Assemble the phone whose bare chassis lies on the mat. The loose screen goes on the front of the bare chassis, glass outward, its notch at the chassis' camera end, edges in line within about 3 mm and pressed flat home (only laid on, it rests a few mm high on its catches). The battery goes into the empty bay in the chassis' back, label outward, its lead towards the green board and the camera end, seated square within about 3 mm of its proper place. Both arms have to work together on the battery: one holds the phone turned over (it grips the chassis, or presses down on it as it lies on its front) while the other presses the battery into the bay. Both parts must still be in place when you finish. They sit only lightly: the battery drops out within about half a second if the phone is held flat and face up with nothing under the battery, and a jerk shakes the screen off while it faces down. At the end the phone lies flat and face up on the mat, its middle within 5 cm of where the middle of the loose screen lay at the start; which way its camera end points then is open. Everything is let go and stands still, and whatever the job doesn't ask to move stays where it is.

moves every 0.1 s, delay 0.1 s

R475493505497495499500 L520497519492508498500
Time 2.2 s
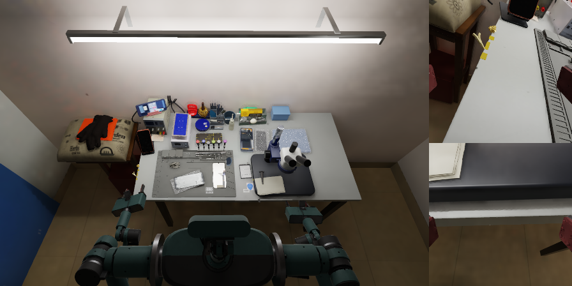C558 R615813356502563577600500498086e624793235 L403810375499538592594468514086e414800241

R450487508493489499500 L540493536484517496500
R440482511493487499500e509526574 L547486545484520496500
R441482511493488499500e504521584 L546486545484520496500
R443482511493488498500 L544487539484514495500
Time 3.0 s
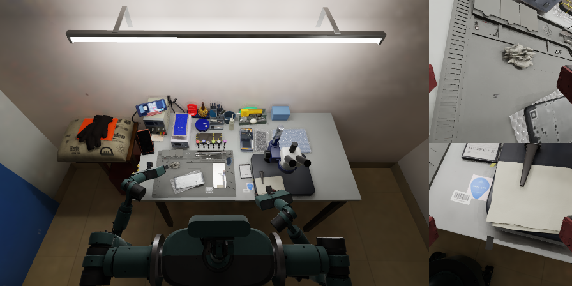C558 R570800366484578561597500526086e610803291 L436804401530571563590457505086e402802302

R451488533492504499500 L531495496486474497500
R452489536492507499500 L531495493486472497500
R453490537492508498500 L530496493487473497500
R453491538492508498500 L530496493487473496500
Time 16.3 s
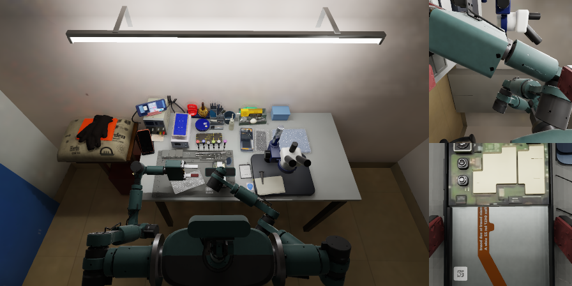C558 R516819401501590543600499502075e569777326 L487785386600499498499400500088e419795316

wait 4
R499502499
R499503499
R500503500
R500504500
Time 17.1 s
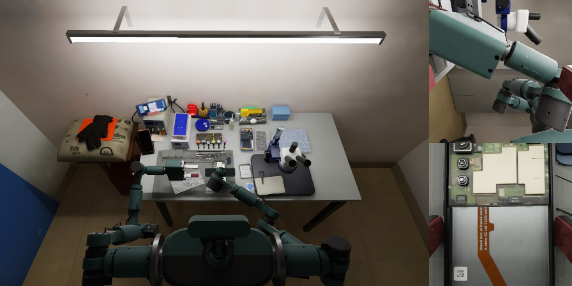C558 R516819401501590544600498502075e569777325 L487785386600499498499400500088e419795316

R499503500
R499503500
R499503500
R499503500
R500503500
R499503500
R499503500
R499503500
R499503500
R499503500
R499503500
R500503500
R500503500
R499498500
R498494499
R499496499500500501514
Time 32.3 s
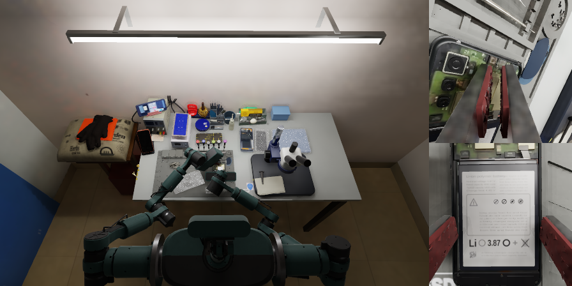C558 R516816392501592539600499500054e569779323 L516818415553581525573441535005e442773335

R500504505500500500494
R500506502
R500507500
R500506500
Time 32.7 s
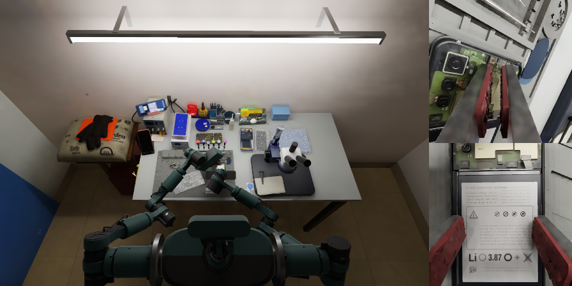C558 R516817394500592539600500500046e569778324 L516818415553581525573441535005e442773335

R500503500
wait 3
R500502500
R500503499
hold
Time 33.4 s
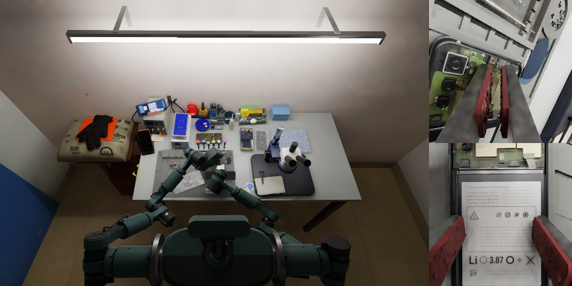C558 R516818394500592540600499501046e569778323 L516818416553581525573441535005e442773335

hold
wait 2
L500495499
L499491499
R500497500 L496486498
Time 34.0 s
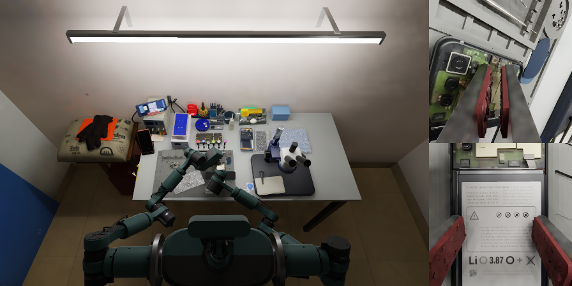C558 R516818394500592540600499501046e569779323 L515818415553581525573442535005e442774335

R500493500 L493481497
R500491500500500500510 L488479494500499500507
R500490500500500500510 L485477493500499500507
R500494500501500500519 L481480491500500500522
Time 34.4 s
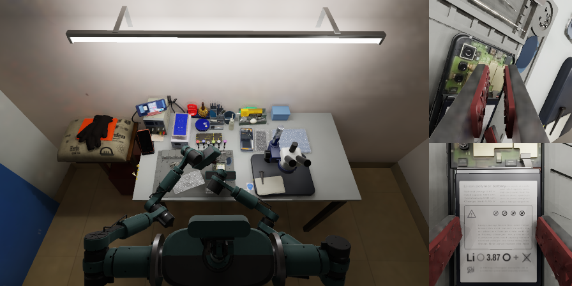C558 R516817394501592539600499501053e569778323 L511810413552581525573442535010e441775334

R499498499502500500515 L478481490500500500520
R499501498503500500520 L477483489500500500526
R500502498503500500515 L477483488500500500519
R501506499502500500506 L486491493499500500507
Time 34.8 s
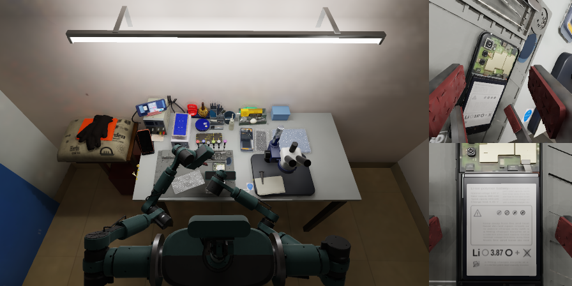C558 R516815393500591542600499501083e569779323 L501802409552582526574442535047e437778333

R500508500 L496498498
R500508500 L501499500
R500507500
R497504500
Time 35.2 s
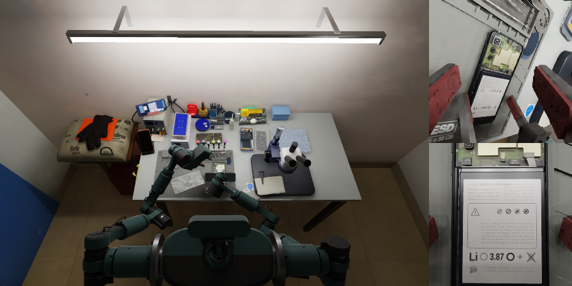C558 R516818393500590543600500501086e570780322 L499801408552582525574443536050e436779333

R494501500
R494499499500499500495
R493499499500500500494
R496502499
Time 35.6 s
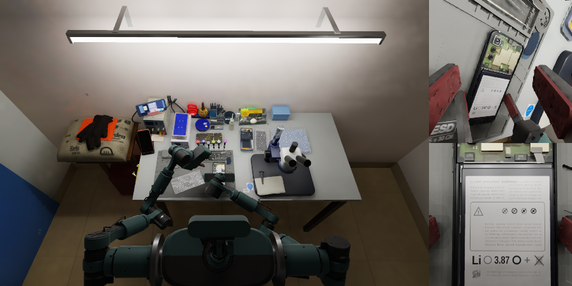C558 R514819393501590543600499501083e569780321 L499801408552582525574443536050e436779333

R498503499
hold
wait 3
R498500500
R496500500
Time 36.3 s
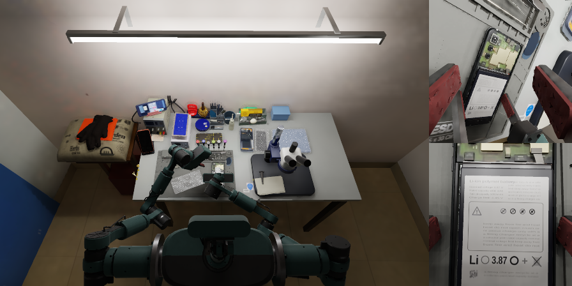C558 R513819393500590543600499501082e568780321 L499801408552582525574443536050e436779333

R498501500
R498501500
hold
hold
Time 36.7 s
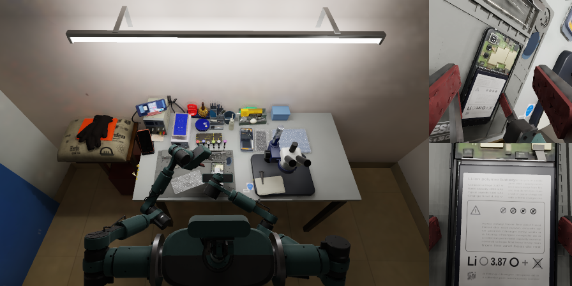C558 R512820393501590543600499501081e568779321 L499801408552582525574443536050e436779333

hold
hold
R500500500500500500460
R500500500500500500460
R500501500500500500460
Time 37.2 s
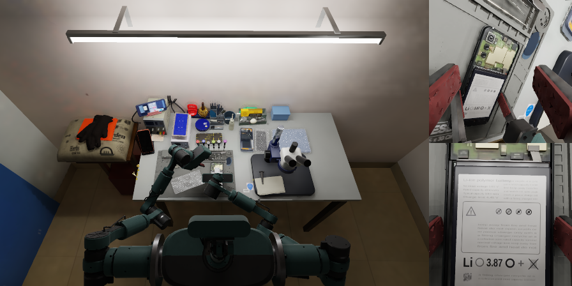C558 R512820393501590543600499501075e568779321 L499801408552582525574443536050e436779333

R500500500500500500460
R500500500500500500460
R500494500
R500487500
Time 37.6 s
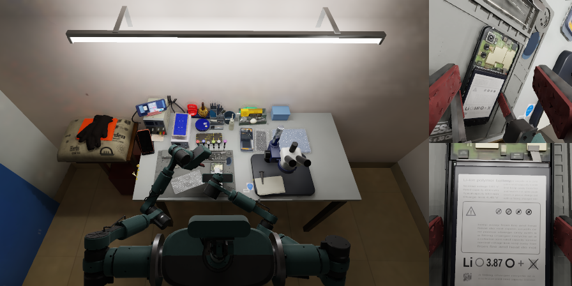C558 R512820393501590543600499501075e568779321 L499801408552582525574443536050e436779333

R500482500500500501490
R499478500501500503490
R498478499501500510490 L494493492504503488508
R497480498501501515490 L488487485508506476508
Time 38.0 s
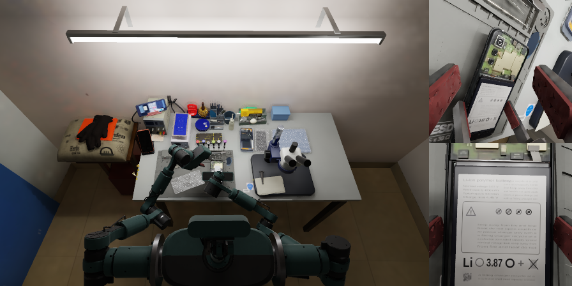C558 R511812392496590543600504500075e568779322 L499799407555579525572439534053e435780331

R497483497501501519490 L484490481507506474511
R495485496502501523490 L485488480507507474508
R495486496502502525490 L485486481508507473511
R496486496501502526490 L484487482507506473508
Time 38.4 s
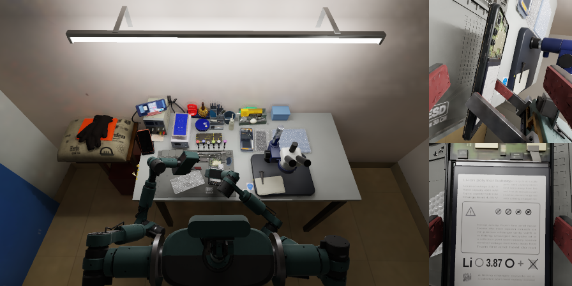C558 R509804391470584546594534500075e574786317 L494793400583549526546413517069e427793319

R496486495501501526490 L486487482507506474511
R496486495502501526490 L487486483507506474508
R496485495502502526490 L492489487505505479507
R496485496501502525490 L497492490503504485500
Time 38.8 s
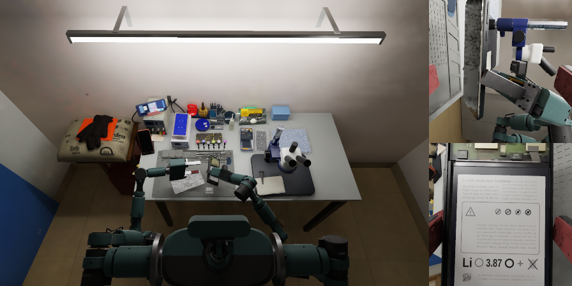C558 R507798389441565548574567499075e580795306 L488787393597512521511401504084e423799308

R495485496501502525490 L505495495502502491500
R496485496501502526490e501511465 L509497500501501496500
R496486495501501526490 L506499500
R496485495501502526490
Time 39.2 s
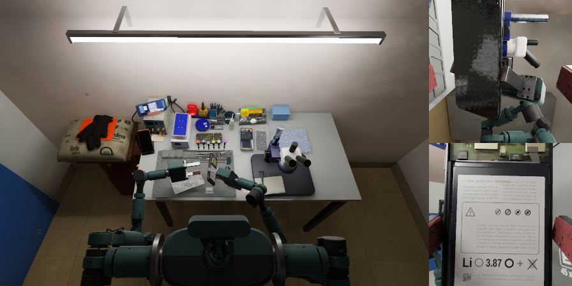C558 R506792388422538550544590498075e583801292 L490786391598500518500400501086e424799307

R497486496501502524490
R497488496501501522490
R498490498501501518490
R499492499501501514490
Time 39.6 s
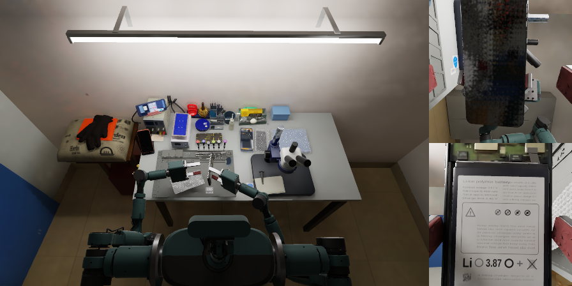C558 R504787386415510552511599499075e585803282 L490786391598500518500400501086e424799307

R500495499500501508490
hold
hold
hold
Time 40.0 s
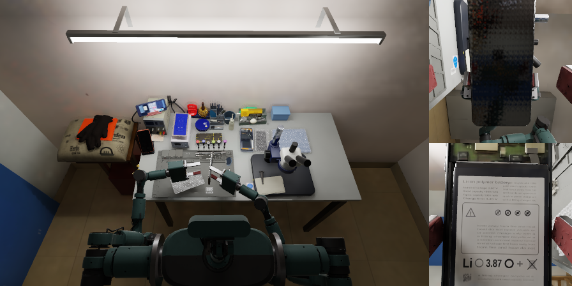C558 R504785386415501553501600500075e586803280 L490786391598500518500400501086e425799307

hold
L512499502
L524497504499500501500
L525497505
L522497504
L518499503
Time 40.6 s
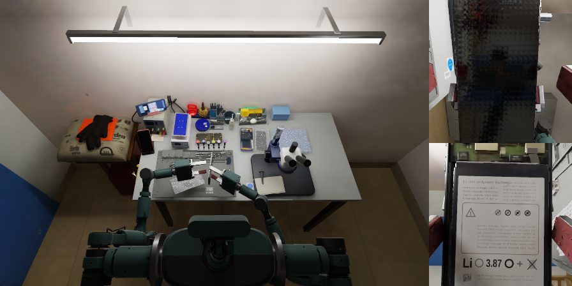C558 R504785386415501553501600500075e586803280 L499784392598501518500400501086e429798308

L515499503
L510500502
L507500501
L503500501499500500460
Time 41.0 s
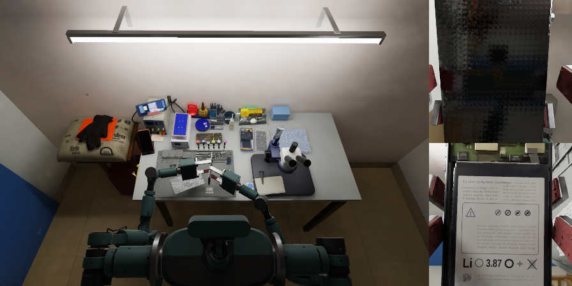C558 R504785386415501553501600500075e586803280 L504784393598501518500400502086e432797309

L501500500499500500460
L500500500500500500460
L500500500500500500460
L500500500500500500460
